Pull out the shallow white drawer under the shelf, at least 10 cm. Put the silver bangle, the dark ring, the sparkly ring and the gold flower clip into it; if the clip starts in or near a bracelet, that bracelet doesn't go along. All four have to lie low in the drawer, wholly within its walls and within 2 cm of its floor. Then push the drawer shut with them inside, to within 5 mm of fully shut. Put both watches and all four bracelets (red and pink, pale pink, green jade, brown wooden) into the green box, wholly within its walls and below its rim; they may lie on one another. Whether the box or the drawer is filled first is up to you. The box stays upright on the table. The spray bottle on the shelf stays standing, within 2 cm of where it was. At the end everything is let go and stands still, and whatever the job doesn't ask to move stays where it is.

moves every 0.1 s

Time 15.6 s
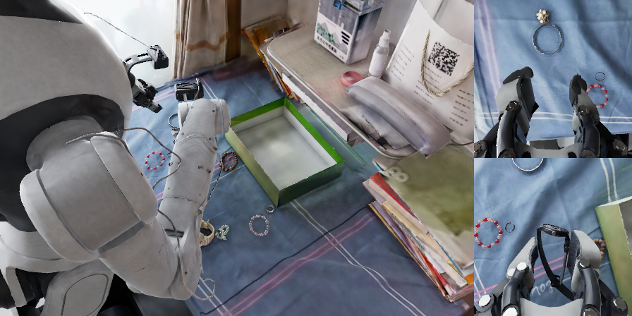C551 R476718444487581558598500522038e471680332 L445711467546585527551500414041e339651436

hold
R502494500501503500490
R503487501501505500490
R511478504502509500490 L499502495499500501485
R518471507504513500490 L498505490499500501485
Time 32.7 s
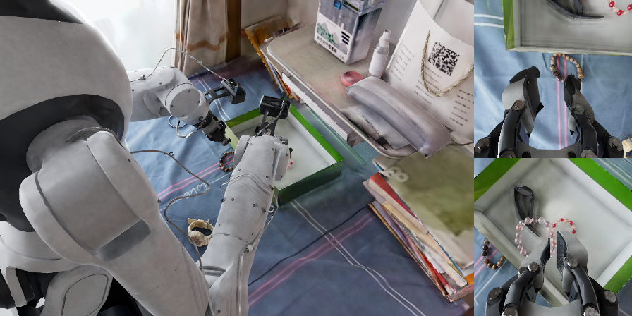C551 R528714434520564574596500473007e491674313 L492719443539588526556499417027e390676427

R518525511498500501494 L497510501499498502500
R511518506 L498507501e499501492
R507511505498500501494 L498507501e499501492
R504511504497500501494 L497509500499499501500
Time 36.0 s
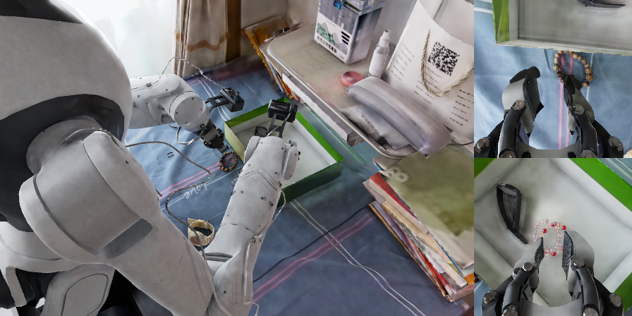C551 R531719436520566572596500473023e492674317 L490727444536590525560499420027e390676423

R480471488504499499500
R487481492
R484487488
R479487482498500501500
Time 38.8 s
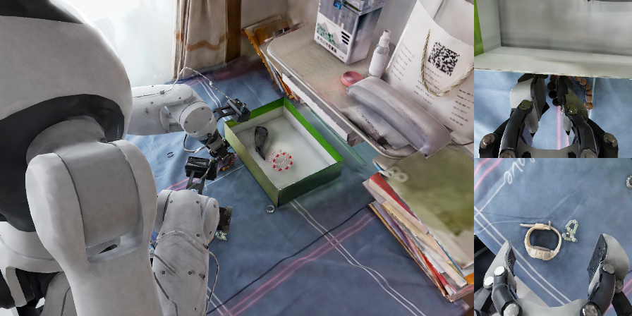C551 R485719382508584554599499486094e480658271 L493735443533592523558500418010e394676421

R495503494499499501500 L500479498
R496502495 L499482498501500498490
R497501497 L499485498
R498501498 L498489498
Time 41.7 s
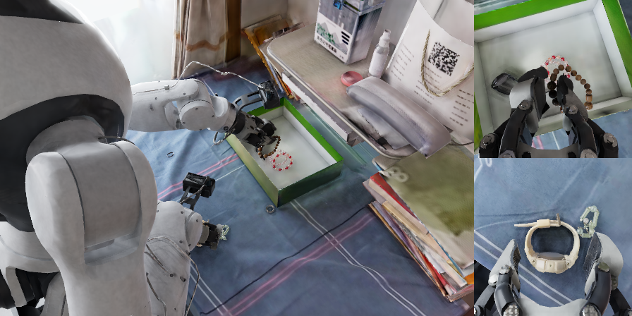C551 R481734381515587548596500471073e471664274 L525714439574564520526499403010e400676425

R500500500500500500460 L515525509500500502490
R500500500500500500460 L511520507500500503490
R500500500500500500460 L508513504499500503490
R500500500500500500460 L505509504
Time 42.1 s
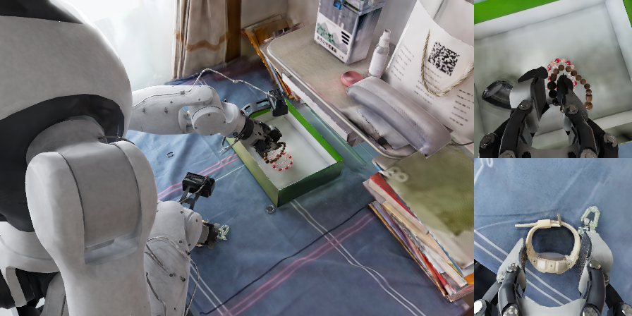C551 R481734381515587548596500472063e471664274 L529722441571567519526500403010e405675425

R500494500 L504507502499499502490
R500488500 L504509502499499504490
R501478499501500500490 L504507502499500504490
R501475497502500500490 L503505502499500503490
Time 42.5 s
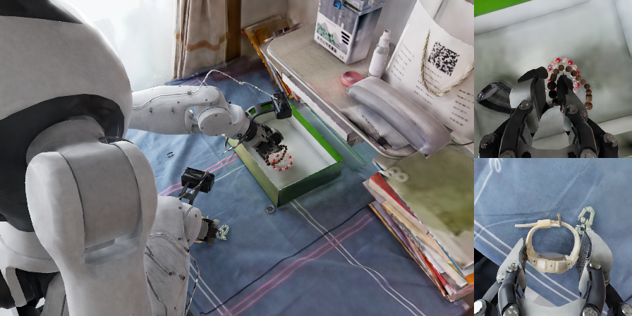C551 R481728381515586548596500472063e472663273 L530726442568571519526500404010e408674426

R500477497 L502504501
R499483497501500500490 L502503501499500502490
R499490499
R499493498 L502501501499500502490
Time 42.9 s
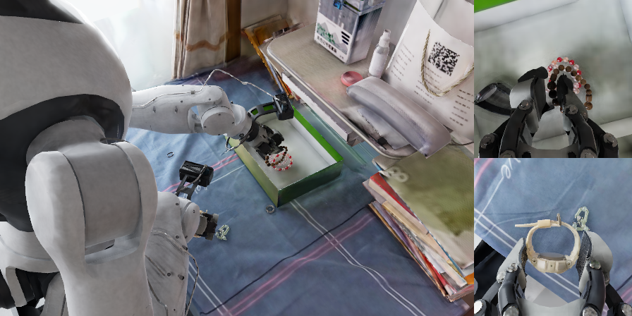C551 R481722380515585550596500472063e473660271 L530727442566573518526500403010e410674426

R500492497 L501503500
R500491498501500499490 L501502500499500502490
R500492498 L501502500499500502490
R500493498 L502502501499500502490
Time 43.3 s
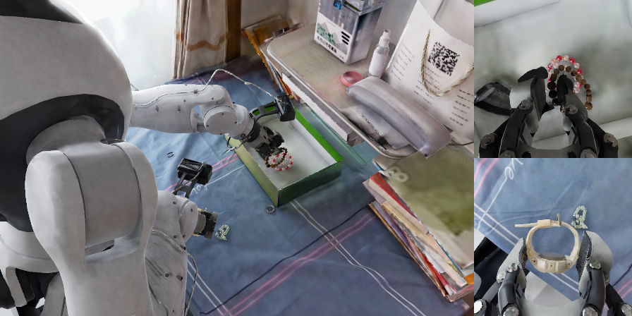C551 R481719379515585551596500472063e474659270 L530728442563575517526500403010e412673426

R500495499
L501502500499499503490
L501505500498500505490
L502503501499500503490
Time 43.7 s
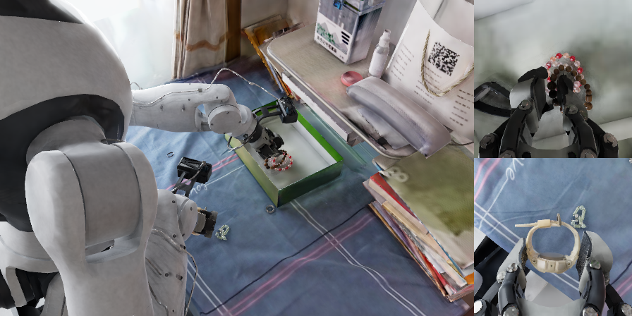C551 R481718379515585551596500472063e474659270 L530730442560579516526500403010e414673427

L502500502500500501517
L501499500500499500517
L501498500500499500514
hold
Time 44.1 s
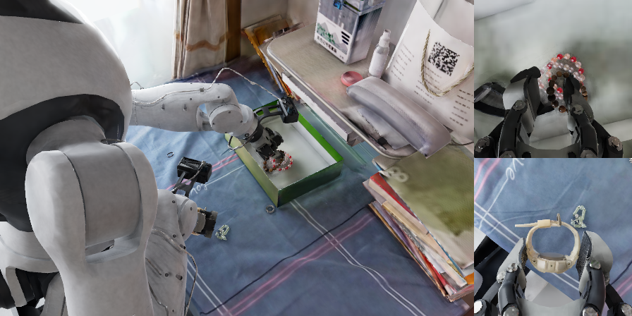C551 R480718379515585551596500472063e474659270 L530730442559579516527500404026e415672427

hold
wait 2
L501496500500500497500
L501493500501500495500
R506498504500497500490 L496486499502500490500
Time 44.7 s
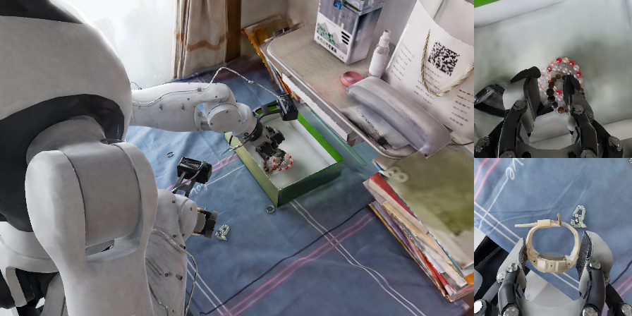C551 R480718379514585551596500472063e475659270 L531727442564575517527500404026e412673426

R510496508500495500490 L494477498504500486500
R517494512500494499490 L487473494503500490500
R518493514500493500490 L482472490501501495500
R519492516501492500490 L482469489500501496500
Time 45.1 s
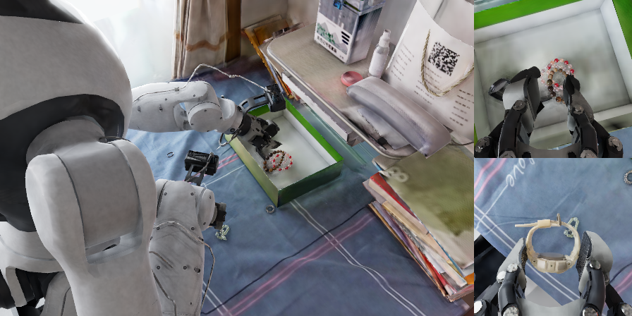C551 R485716384509585551598500482063e479661273 L527716440573566520526500404026e402675425

R514495512501495499490 L488481493
R518493514500494499490 L482486499500500501495
R521491520500490500490 L472486505500500504495
R520491516501494499490 L480490504
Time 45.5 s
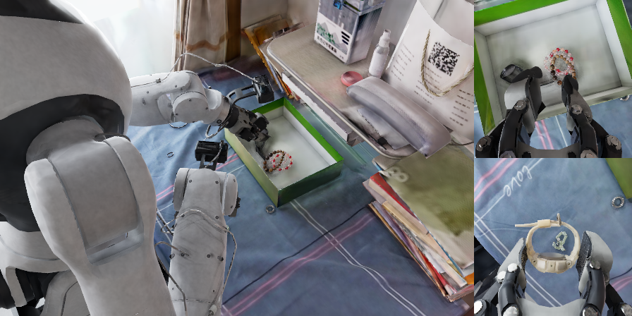C551 R492713389504585552600500493063e485664279 L519709440572567520526500404022e395676426

R520492516500493499490 L481497511499500503500
R521491519499489501490 L474501517498500506500
R530489525501489500490 L469501523498500507500
R531489525501489499490 L470502522499500507500
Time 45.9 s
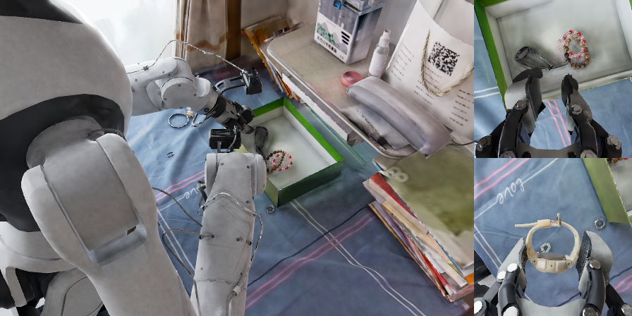C551 R500710396496586551600500508063e492666288 L509709446566573517526500403021e390676429

R530492525500490499490 L470503523499500507500
R529493526500490500490 L470502522498500507500
R528495526500491500490e530493528 L469502524499500507500
R529496525500491500490e530489527 L470502523499500506500
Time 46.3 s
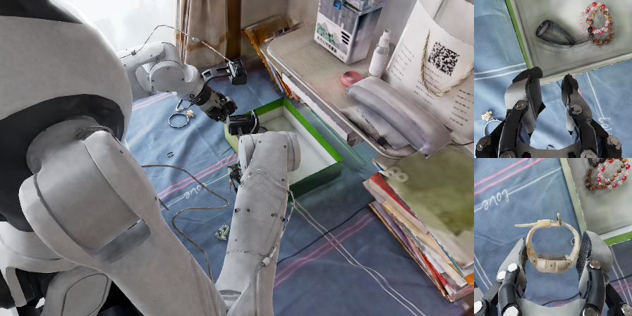C551 R511708406488586549597500522063e501665300 L497710454559580515526500403021e383675434

R530497524500491499490 L469503523498500506500
R530498525500492500490 L469504523498500507500e482492519
R527499525500491500490 L470506524499500507500e481491520
R528499525500492500490e522486531 L471508524500500506500
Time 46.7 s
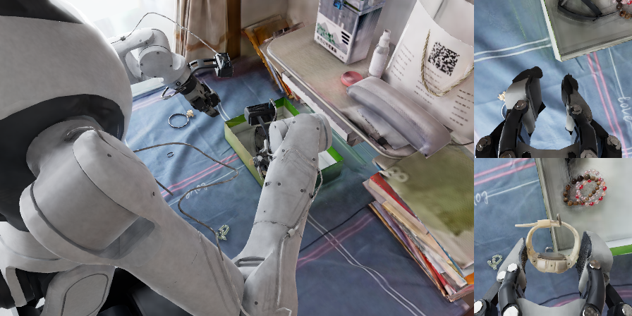C551 R522708415483587547594500535063e509662312 L485711462551585513525499403021e376672440

R527504524499493500490e521483532 L470511522499500505500
R528509522497494499490 L470514521499500505500
R524517518495496498490 L471515521499500505500
R521522515494499497490 L471516521499500505500e479487515
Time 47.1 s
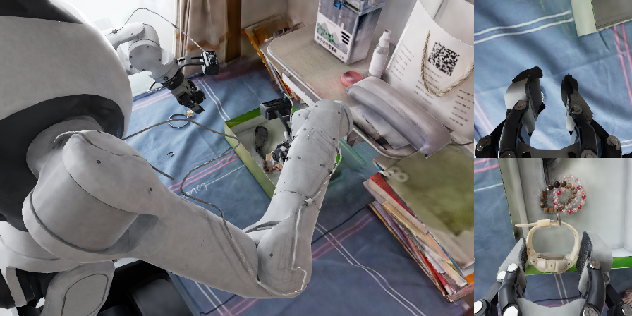C551 R532714423482589541591500541063e514657324 L473716470546588511525499403021e369669443

R514522511494500498490e507489524 L471517521499500505500e479486516
R509518508496499499490e507489518 L470517522500500505500
R506509504 L481511513500500503500
R503507502498500499490 L484509510500499503500
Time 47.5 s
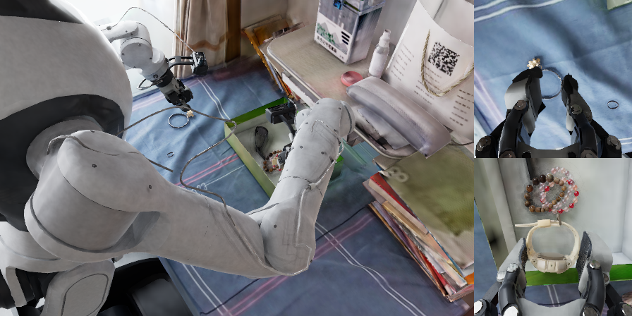C551 R536720425483592536591500541063e516655331 L464721476541590511525500403021e363665447

R501507503 L484509511499500503500
R500505503 L488507509e492492509
R501504503e505493503 L492505506e494493508
R501506503e505492505 L493504504
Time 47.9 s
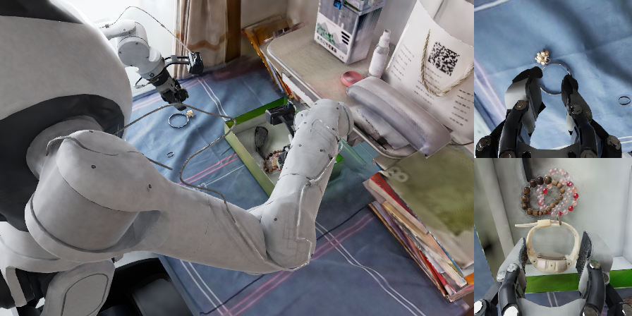C551 R536723426484592536591500541063e516654333 L461723479540591510525500403021e361663449

R503509500498500499490 L491505504499500502500
R503510500 L490505506
R501508503 L491505506
R500508502 L491505506
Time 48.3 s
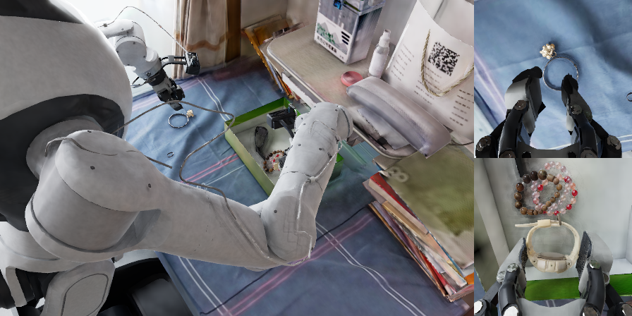C551 R537726426485593535591500541063e516653334 L457725481539592510525500403021e359662450

R500505502 L494504503
R499505501e504494503 L494504503500500502500e498495506
R498506501e505493502 L494504503e498495507
R501505499 L495503504
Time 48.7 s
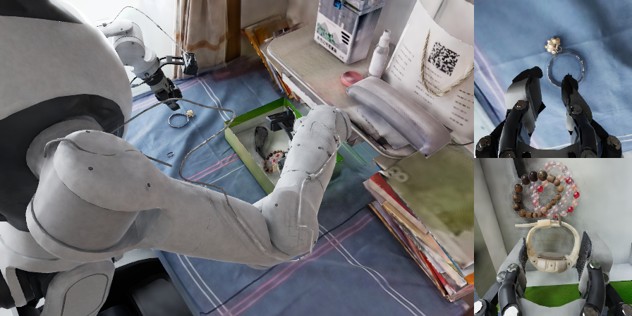C551 R537729426484593535591500541063e517652335 L455726482537592510525500403021e358660451

R501502500499500500515 L495503503
R501500501500500500515 L494504503499500501500
R499499502500499500514 L494503504
L496502503
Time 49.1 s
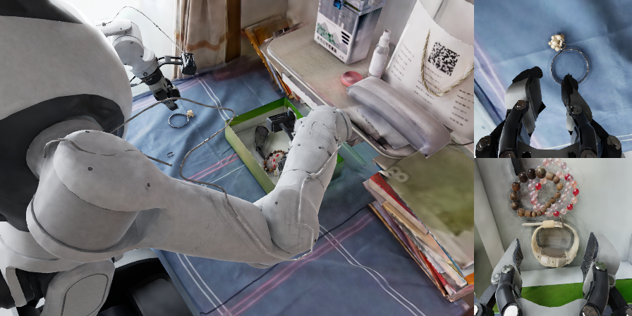C551 R537729426485593534591500541077e517652335 L454727483537593509525500403021e357660451

L497501501
L498501500
hold
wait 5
R499492500 L501506500500500502500
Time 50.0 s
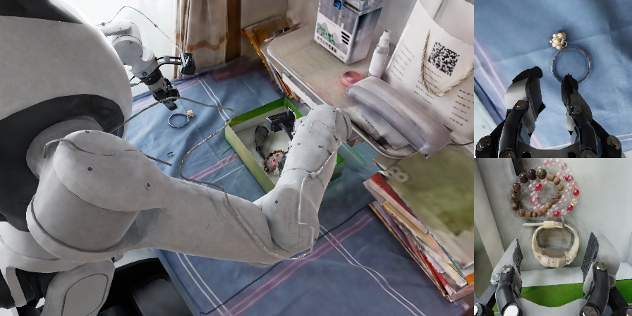C551 R537729426484593533591500542077e517651335 L453727484536593509525500403021e357660452

R499484500501500501500 L503512500
R495473498504501501500 L506515499499500502500
R492467494505501502500 L505516499
R489469493505500502500 L504514500500500501500
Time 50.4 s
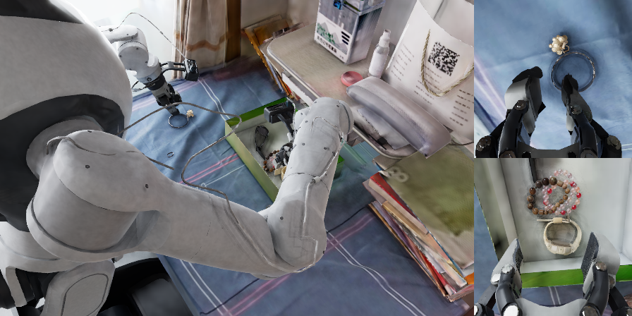C551 R534718425482591538591500542077e519650328 L454733484534594508525499403021e360661452

R490469492507501497500 L502513500
R490468489509502492500 L502512499
R492478491507501494500 L502508499
R498485494505501490473 L502505499
